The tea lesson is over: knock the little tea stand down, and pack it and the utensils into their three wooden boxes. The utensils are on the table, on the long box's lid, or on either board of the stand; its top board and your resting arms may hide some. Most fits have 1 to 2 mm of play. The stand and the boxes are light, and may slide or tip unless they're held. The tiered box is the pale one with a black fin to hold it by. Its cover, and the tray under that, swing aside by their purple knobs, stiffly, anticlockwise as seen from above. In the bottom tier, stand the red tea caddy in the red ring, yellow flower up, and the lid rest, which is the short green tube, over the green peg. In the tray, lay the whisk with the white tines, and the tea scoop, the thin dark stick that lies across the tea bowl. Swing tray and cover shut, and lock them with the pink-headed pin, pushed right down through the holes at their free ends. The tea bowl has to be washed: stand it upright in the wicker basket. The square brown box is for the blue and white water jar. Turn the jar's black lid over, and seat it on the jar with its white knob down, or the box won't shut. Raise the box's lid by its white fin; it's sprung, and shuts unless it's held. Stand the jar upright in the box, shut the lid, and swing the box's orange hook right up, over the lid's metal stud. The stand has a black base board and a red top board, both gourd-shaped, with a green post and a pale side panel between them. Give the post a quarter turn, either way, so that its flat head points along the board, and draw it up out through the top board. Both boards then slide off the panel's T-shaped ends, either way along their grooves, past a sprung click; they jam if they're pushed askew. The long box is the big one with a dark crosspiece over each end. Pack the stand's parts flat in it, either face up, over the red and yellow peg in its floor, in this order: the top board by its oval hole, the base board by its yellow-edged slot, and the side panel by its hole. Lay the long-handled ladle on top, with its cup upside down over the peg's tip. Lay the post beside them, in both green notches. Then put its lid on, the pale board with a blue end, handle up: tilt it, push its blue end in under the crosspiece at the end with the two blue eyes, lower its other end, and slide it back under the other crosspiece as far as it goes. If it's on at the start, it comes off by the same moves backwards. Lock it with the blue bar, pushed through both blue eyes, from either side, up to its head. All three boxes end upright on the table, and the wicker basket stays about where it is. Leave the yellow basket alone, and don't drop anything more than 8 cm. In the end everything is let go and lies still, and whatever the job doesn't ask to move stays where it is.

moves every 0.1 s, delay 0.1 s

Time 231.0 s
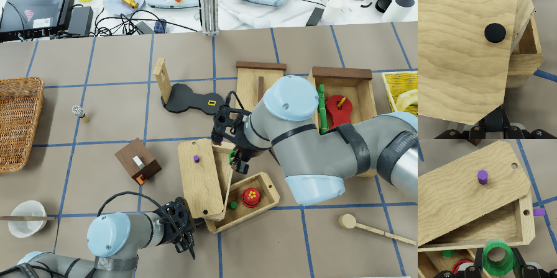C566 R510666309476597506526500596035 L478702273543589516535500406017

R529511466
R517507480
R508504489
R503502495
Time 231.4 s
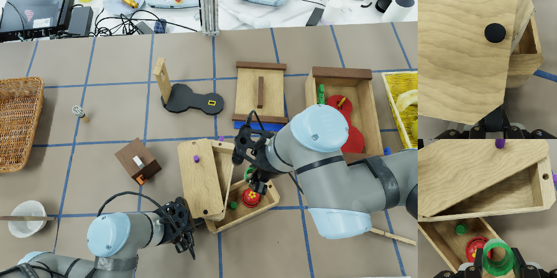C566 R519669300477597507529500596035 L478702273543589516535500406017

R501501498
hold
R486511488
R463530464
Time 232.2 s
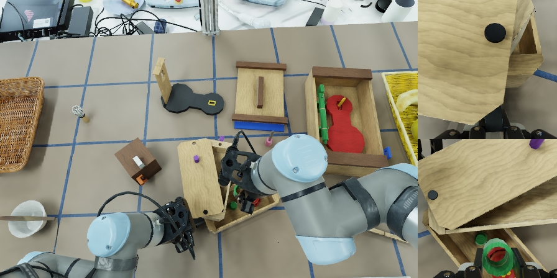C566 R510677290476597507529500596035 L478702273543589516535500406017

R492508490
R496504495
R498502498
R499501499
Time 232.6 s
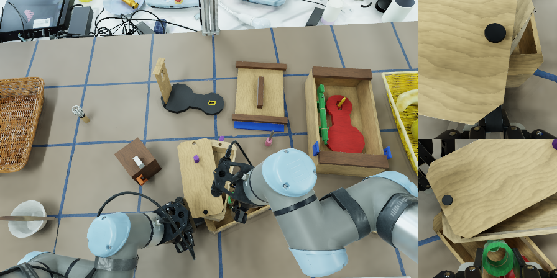C566 R507679286476597507529500596035 L478702273543589516535500406017

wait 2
R500505499
R500509499
R501511499
R501514499
R501515500
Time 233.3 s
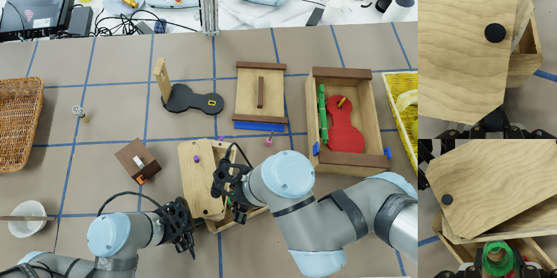C566 R507681286477597507529500596035 L478702273543589516535500406017

R501516500
R500516501
R500516501
R500516501
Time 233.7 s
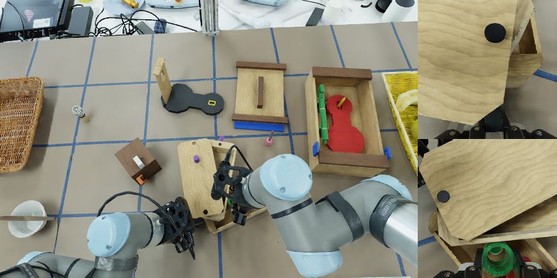C566 R507685286477597507529500596035 L478702273543589516535500406017

R500516500
R501514500
R501513500
R501512500
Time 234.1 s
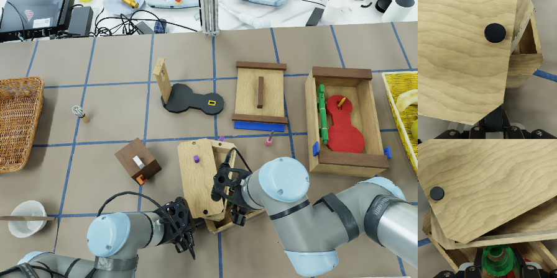C566 R507688286477597507529500596035 L478702273543589516535500406017

R501511501
R500510501
R500509501
R500508500
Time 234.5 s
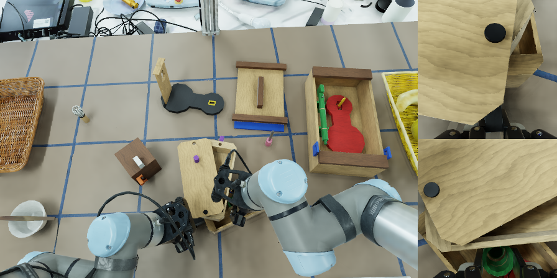C566 R507691286477597507529500596035 L478702273543589516535500406017

R500508500
R500507500
R501507500
R501506500
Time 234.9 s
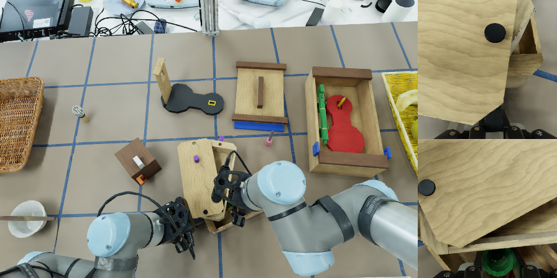C566 R507693286477597507529500596035 L478702273543589516535500406017

R501505500
R500505500
R500504501
R500504501
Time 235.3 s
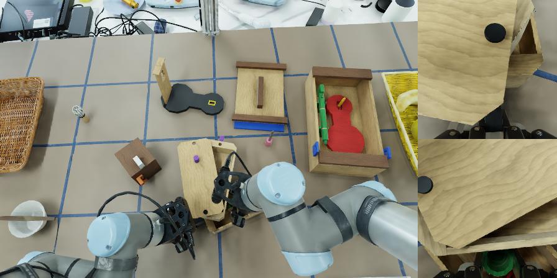C566 R507694286477597507529500596035 L478702273543589516535500406017

R500504501
R500504500
R501504500
R501505500
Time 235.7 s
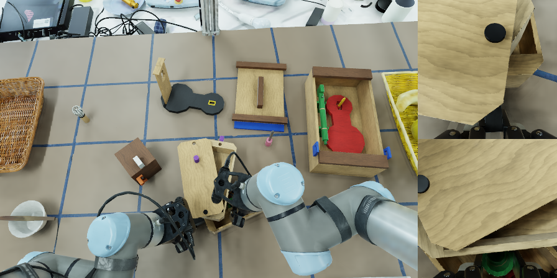C566 R507695286477597507529500596035 L478702273543589516535500406017

R501505500
R500505500
R500503501
R501503500
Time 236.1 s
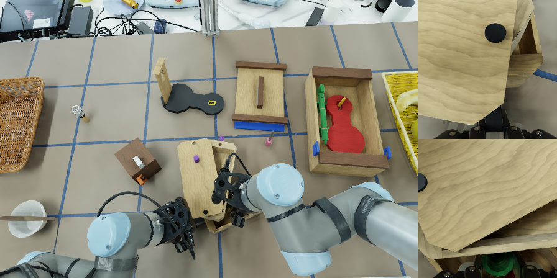C566 R507696286476597507529500596035 L478702273543589516535500406017

R500500500
hold
R500499500
R500498499
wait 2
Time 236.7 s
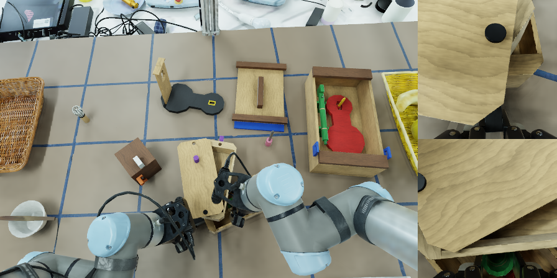C566 R507696286476597507529500596035 L478702273543589516535500406017

hold
hold
hold
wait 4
R500500501500500500514
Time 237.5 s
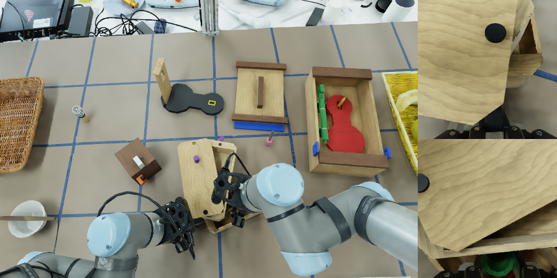C566 R507696286477597507529500596035 L478702273543589516535500406017

R500501500500500500509
R500501500500500500509
R500501500500500500510
R503491499500500500506
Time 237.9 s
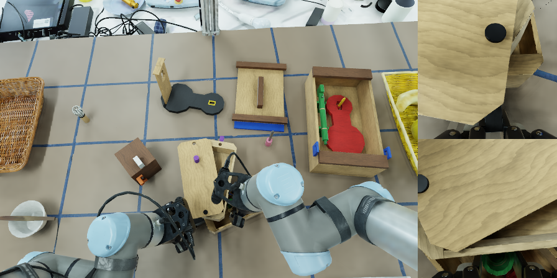C566 R507695286477597507529500596041 L478702273543589516535500406017

R505482498
R507472498
R509465498
R515457503500500500482
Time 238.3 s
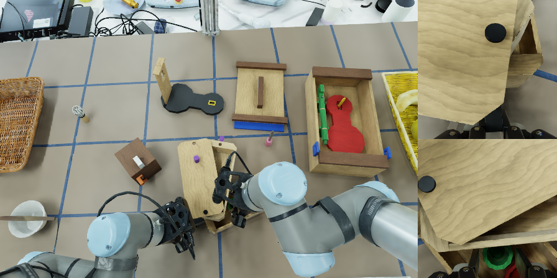C566 R508692286477597507529500596044 L478702273543589516535500406017

R521450508500500500482
R526445512500500500482
R529441515
R523454512
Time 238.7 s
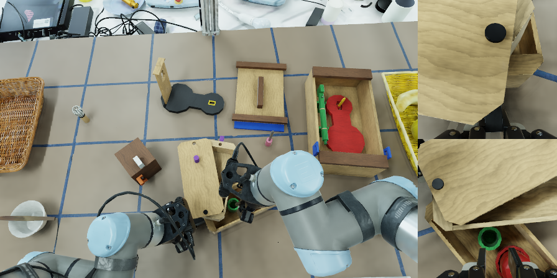C566 R512681287477597507529500596027 L478702273543589516535500406017

R517468508
R510482505
R505491502
R503496501
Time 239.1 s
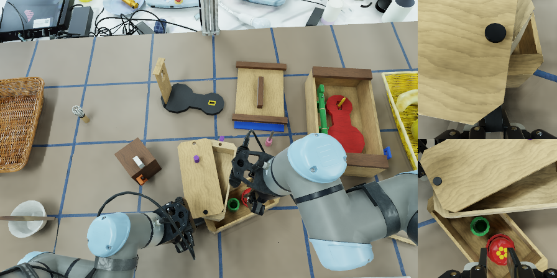C566 R517672290477597507529500596026 L478702273543589516535500406017

R501498501
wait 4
R500499504499503500500
R498498508497507500500
R496497514495512500500
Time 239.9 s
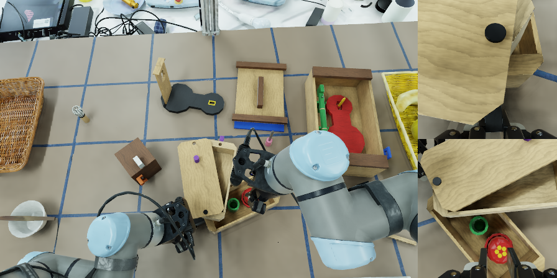C566 R517671290477597507530500595026 L478702273543589516535500406017

R494496520493517499500
R493496525491522498500
R491495531490526497500
R489495535488530497500
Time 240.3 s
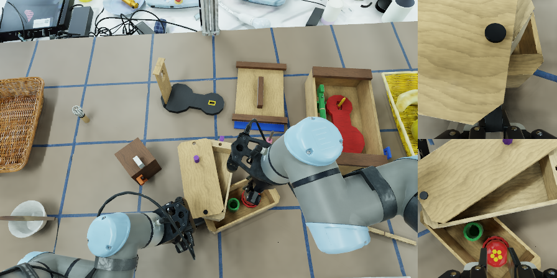C566 R516670295478597505542505591026 L478702273543589516535500406017

R488496539487534496500
R486497542487537496500
R485498544486539495500
R484500545486540494500
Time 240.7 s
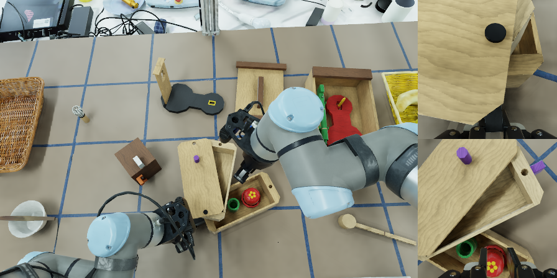C566 R513669304481598500565512575026 L478702273543589516535500406017

R483501546486541493500
R483503545487542492500
R483505545487542491500
R483507543488541491500
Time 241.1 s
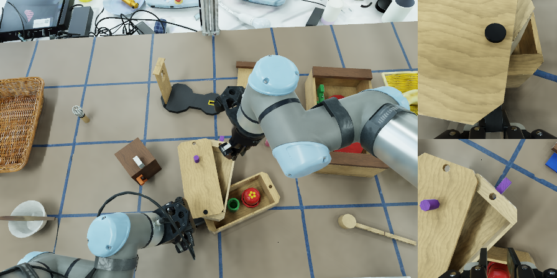C566 R509669315486599494587515547026 L478702273543589516535500406017

R483508541489540490500
R484510538490538490500
R485510535491535490500
R486510531492532491500
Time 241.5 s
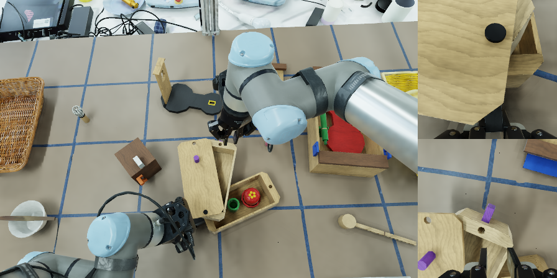C566 R505670325491599489598511514026 L478702273543589516535500406017

R488510527493529492500
R490509523494524493500
R492508518496520494500
R494506513497514495500
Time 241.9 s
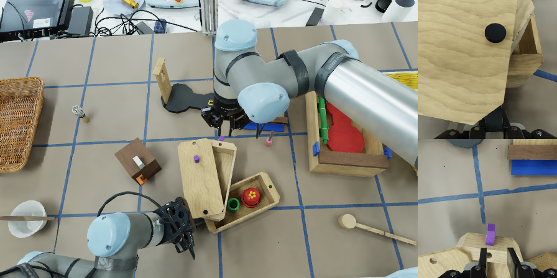C566 R502672332494599485599504489026 L478702273543589516535500406017

R496505508498509497500
R497503504499505498500
R499502502
R499502500
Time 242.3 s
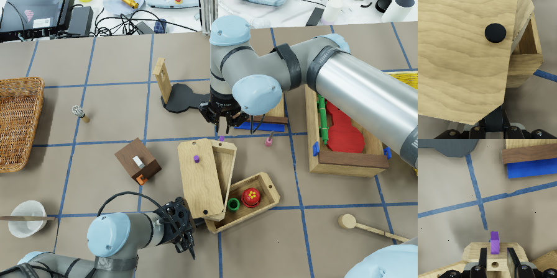C566 R501673334496599483598501480026 L478702273543589516535500406017

hold
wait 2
R500506499
R500511498
R500516497
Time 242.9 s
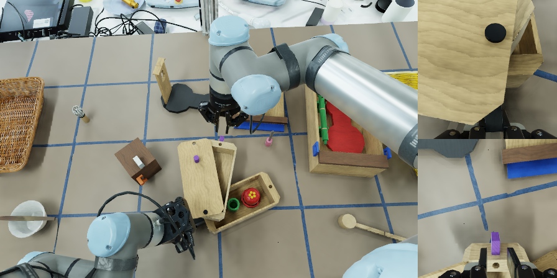C566 R501674335496599483598501479026 L478702273543589516535500406017

R500519496
R499521496
R499523495
R499521496
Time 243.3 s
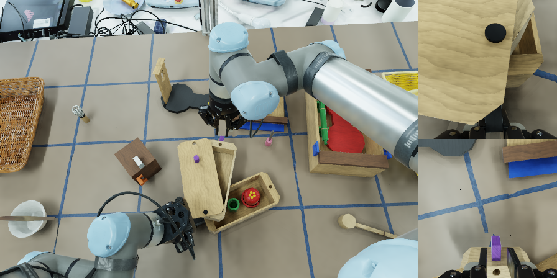C566 R500678334496599483598501479026 L478702273543589516535500406017

R499522495
R500523495
R500521496
R500516497
